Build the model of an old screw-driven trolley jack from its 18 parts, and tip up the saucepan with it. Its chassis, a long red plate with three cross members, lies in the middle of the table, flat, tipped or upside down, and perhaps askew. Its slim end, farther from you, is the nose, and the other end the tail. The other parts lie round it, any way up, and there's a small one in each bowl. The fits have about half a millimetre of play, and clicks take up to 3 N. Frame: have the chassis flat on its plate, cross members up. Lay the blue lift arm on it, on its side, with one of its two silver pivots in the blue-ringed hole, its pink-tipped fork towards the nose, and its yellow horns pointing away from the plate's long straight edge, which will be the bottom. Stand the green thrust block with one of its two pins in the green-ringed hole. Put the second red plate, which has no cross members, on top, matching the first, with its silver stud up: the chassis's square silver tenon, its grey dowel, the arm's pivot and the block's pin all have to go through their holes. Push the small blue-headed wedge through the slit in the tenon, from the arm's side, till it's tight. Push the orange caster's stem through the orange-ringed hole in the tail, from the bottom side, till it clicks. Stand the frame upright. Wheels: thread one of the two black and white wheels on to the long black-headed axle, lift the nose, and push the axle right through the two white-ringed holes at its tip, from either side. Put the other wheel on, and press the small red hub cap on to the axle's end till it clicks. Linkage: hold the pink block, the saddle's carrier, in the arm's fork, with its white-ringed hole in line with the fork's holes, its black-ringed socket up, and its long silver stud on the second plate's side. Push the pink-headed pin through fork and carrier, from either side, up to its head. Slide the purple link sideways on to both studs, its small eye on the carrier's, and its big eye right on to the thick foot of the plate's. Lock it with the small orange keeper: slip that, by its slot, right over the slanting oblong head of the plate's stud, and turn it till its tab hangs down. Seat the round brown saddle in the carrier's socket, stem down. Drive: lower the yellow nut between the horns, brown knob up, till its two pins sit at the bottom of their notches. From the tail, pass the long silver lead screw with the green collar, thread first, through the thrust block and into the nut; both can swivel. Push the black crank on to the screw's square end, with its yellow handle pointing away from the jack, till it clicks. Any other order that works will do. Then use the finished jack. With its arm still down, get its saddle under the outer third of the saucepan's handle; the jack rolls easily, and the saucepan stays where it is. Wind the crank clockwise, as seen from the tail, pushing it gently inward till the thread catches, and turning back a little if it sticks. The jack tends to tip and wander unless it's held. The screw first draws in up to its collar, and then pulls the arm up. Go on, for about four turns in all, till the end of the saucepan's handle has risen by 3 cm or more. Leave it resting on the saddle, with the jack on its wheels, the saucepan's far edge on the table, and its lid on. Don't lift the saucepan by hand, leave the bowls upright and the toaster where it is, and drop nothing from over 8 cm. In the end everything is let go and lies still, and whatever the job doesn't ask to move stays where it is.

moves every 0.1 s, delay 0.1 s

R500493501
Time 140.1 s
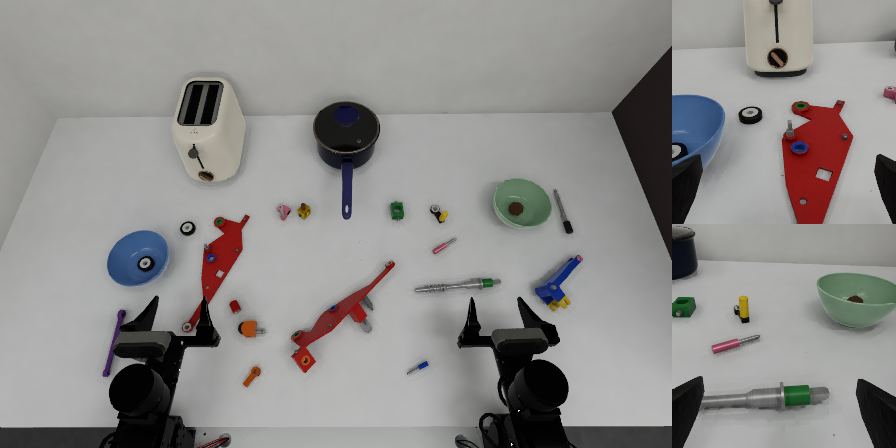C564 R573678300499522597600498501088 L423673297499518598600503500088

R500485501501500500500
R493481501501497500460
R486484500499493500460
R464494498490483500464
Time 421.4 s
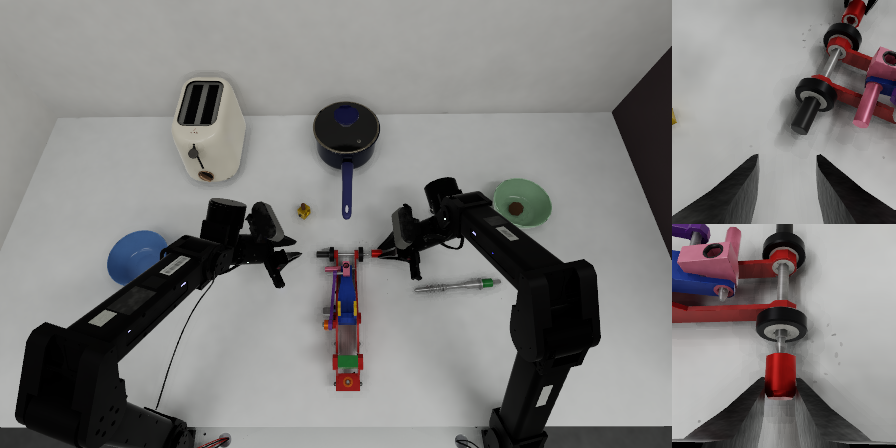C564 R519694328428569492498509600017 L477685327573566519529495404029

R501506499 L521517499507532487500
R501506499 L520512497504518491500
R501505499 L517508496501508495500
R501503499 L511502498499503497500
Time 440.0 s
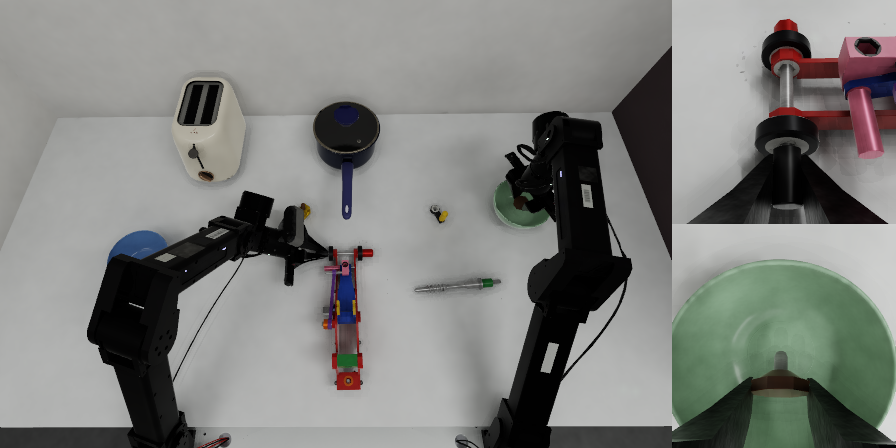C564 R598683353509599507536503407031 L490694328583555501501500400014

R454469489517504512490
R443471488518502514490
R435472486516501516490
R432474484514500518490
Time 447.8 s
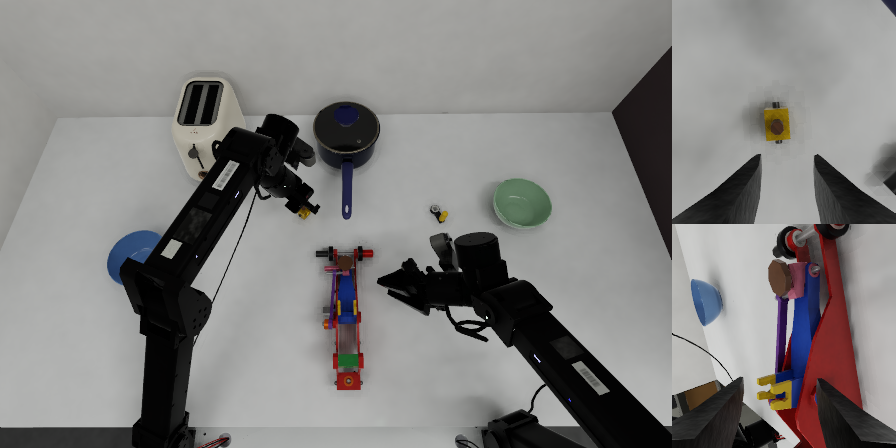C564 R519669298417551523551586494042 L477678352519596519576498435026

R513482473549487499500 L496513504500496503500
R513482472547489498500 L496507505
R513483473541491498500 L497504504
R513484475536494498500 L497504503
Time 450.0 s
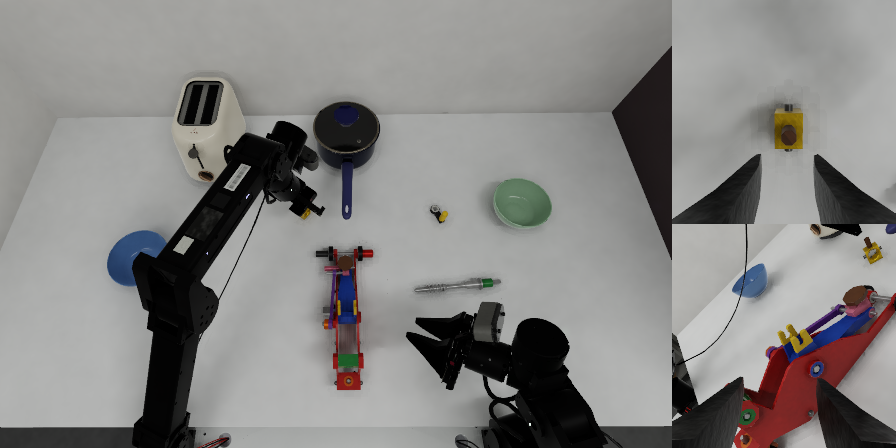C564 R528661281413528541549558565042 L476682353516597520579500438026

L502514501
L502512501
L503510501
L502506500
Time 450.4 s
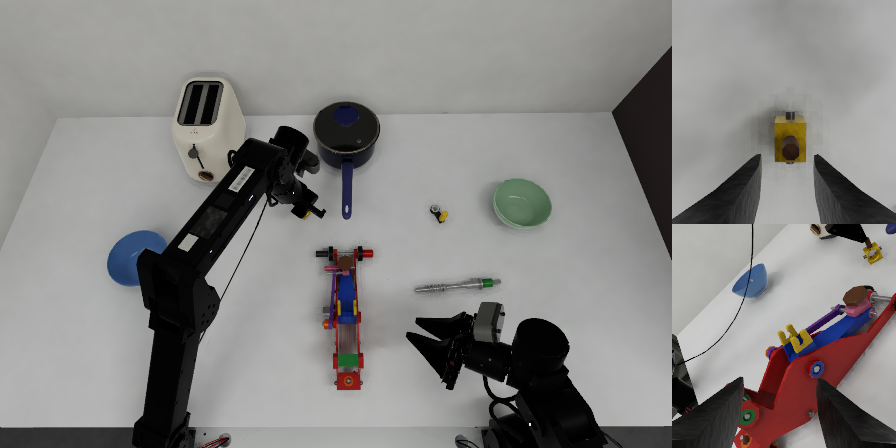C564 R528661281413528541549558565042 L476686354516597520579500438026

L502507500
L502508500
L502508500
L501506499
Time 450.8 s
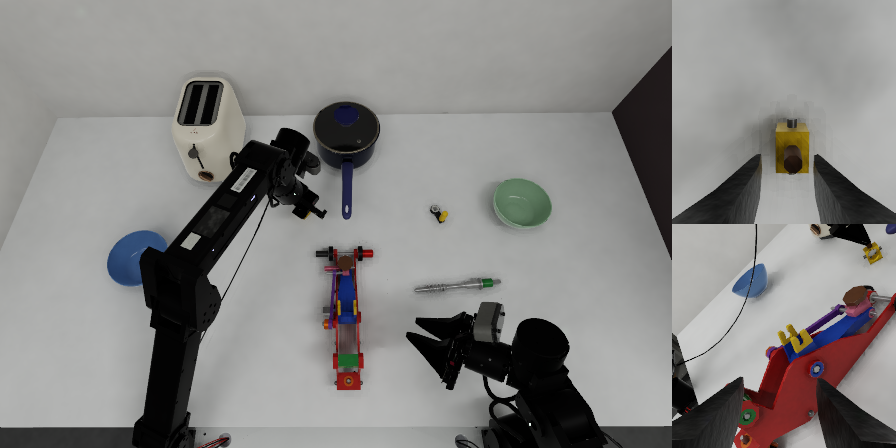C564 R528661281413528541549558565042 L476688355516597520579500438026

L501504499
L502504498
L502504499
L501504499500500500474
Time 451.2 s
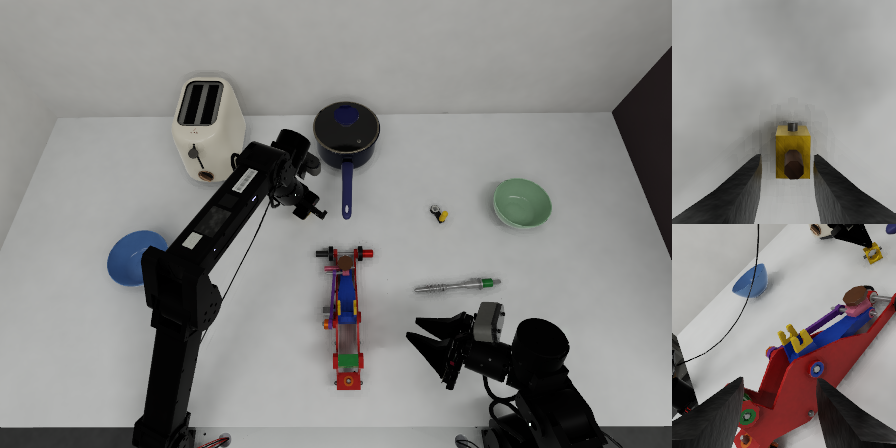C564 R528661281413528541549558565042 L476689355516597520579500439026

L501503498500500500474
L501501498500500500488
L501500498500501500492
L501500498500501500493
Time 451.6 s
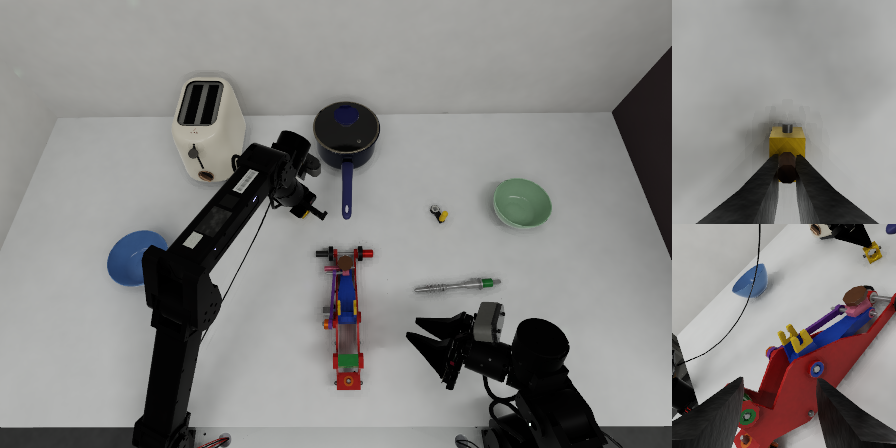C564 R528661281413528541549558565042 L476690355516597520579500439009

L500500498499501500493
hold
hold
hold
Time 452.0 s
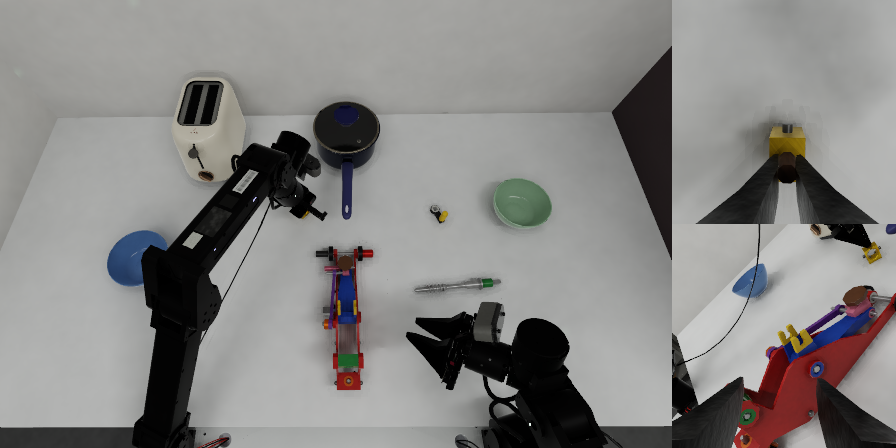C564 R528661281413528541549558565042 L476690355515597520579500438009

hold
hold
hold
hold
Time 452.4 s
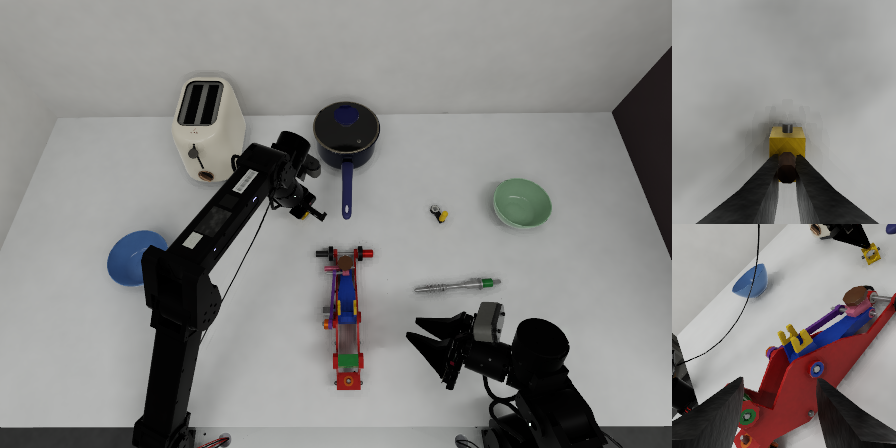C564 R528661281413528541549558565042 L476690354515597519579500438009

L501492501
L501485501
L505471489499506497492
L509461476497511495492
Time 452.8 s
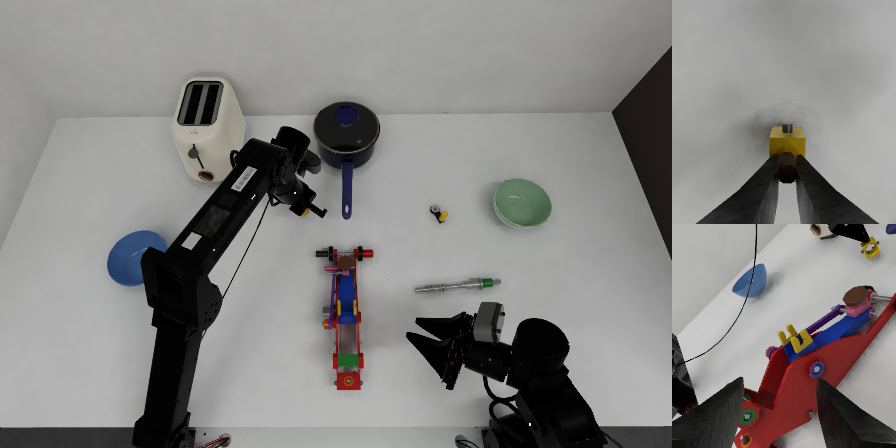C564 R528661281413528541549558565042 L477685354517597519577499437009

L516455458497518493492
L521453447497522491492
L524459440497525490492
L523467437496525490492
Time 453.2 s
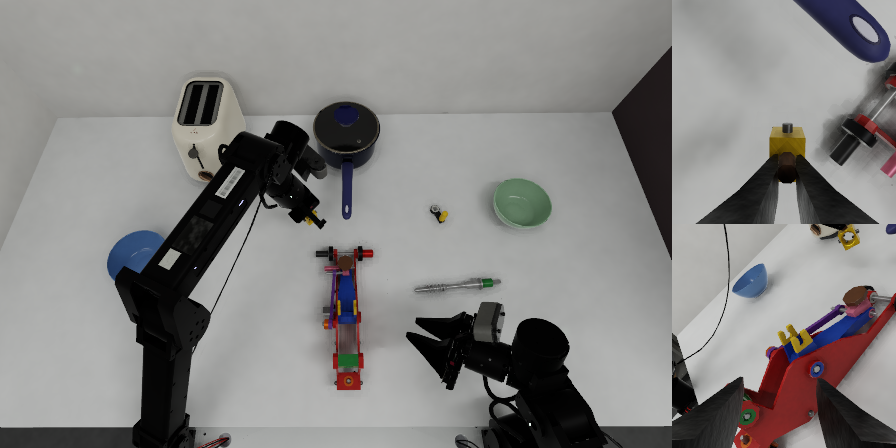C564 R528661281413528541549558565042 L483670339529595510561490422009

L523471436497526490492
L524472435497527489492
L524479435497527488492
L523485436497527487492
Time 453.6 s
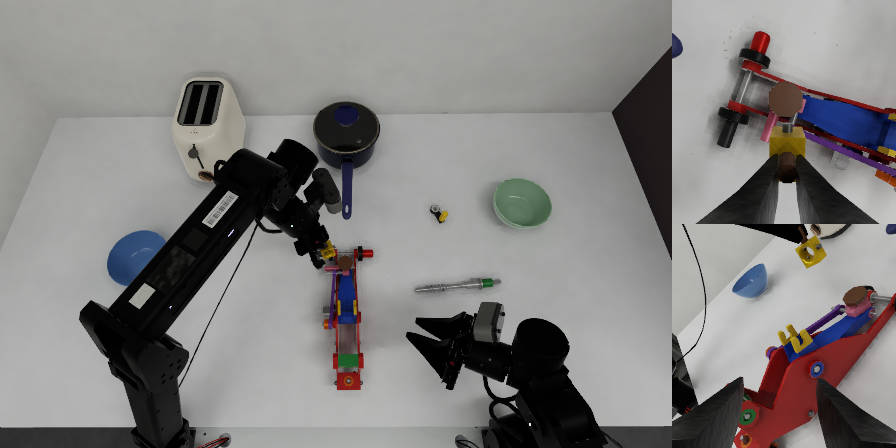C564 R528661281413528541549558565042 L494658312543590492526479406009

L517500451498521489492
L513511466499516490492
L507514484500508494492
L504511492501503496492
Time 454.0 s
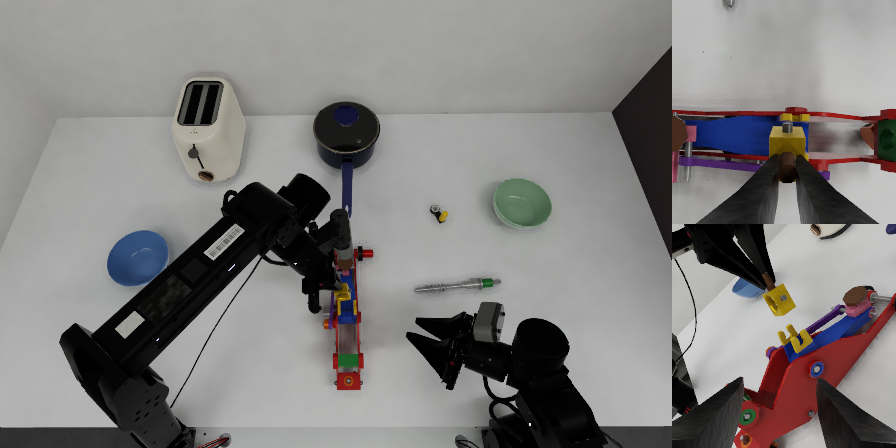C564 R528661281413528541549558565042 L499661297549585479504474404009

L502503497501501497492
L502498499
L501496499
L501496498
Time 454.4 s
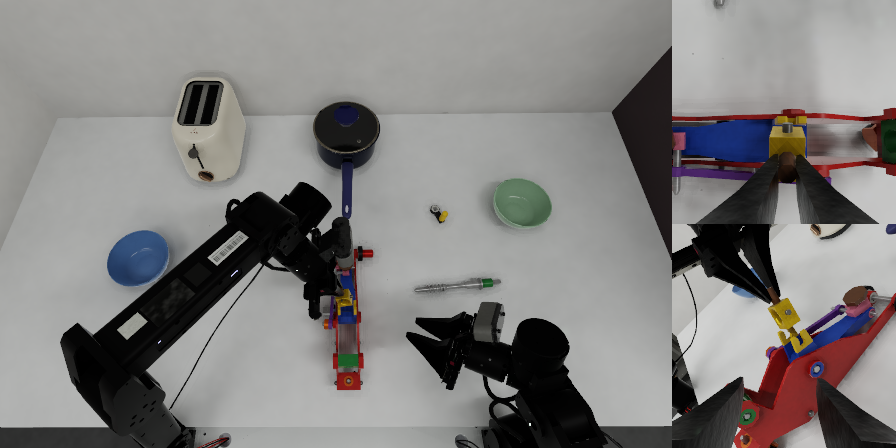C564 R528661281413528541549558565042 L499664296549584479502474403009

L501497498
L501496498
L501497499
hold
hold
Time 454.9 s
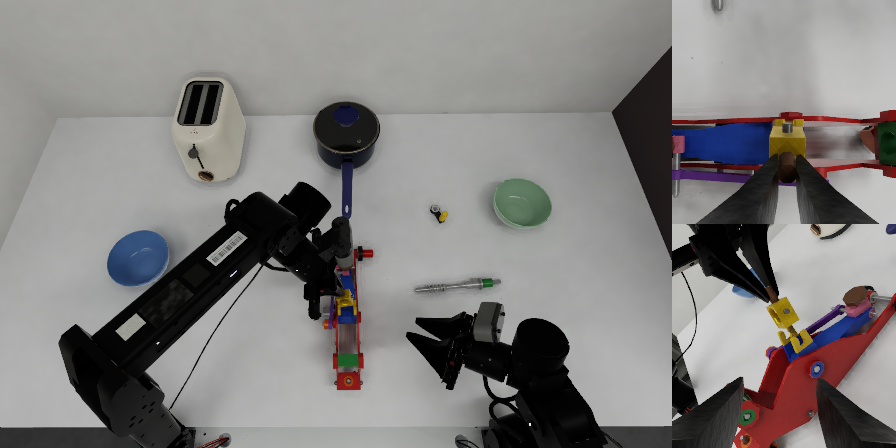C564 R528661281413528541549558565042 L499663296550584478501474403009

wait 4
L501500499500499501492
L502500499500498502492
L501502500500498502492
L500504500
L500505500
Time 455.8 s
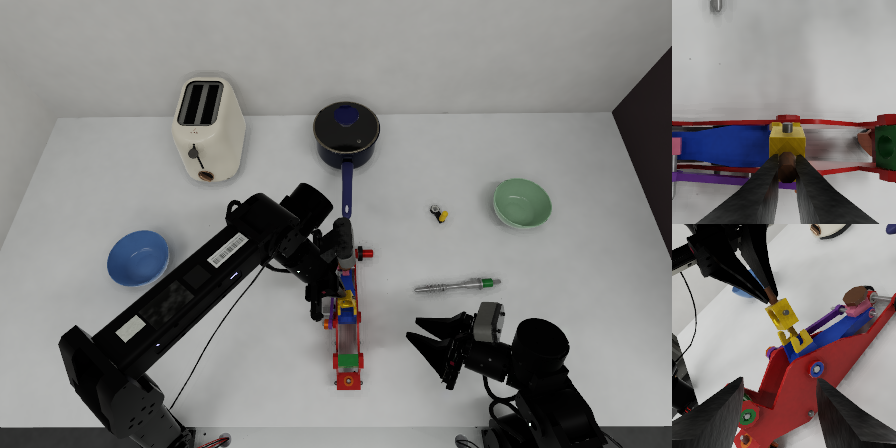C564 R528661281413528541549558565042 L500663295550584479502474403009

L499506500
L498504501
L496503501
L497502501501500504492
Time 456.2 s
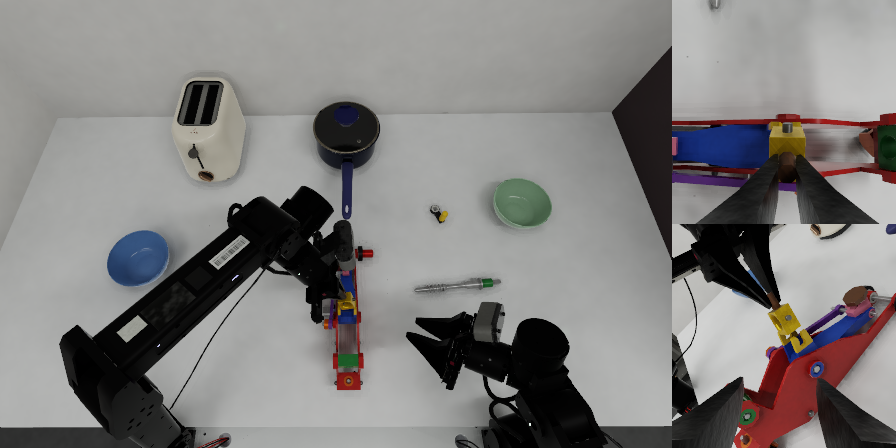C564 R528661281413528541549558565042 L500665295550584479502474404009

L498502501501501506492
L500502501500501509492
L501504500500502511492
L500505499500502512492
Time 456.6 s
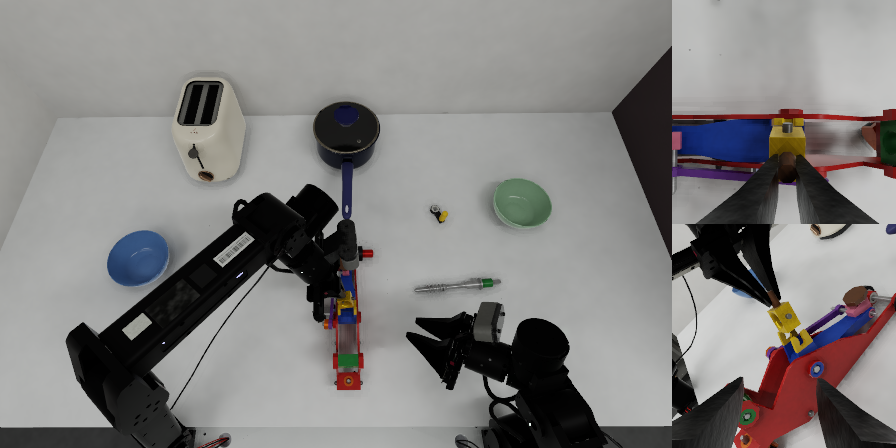C564 R528661281413528541549558565042 L500664296543588479503475403009

L499504499499502513492
L499504500499501512492
L499504500499501512492
L498505499500501508492
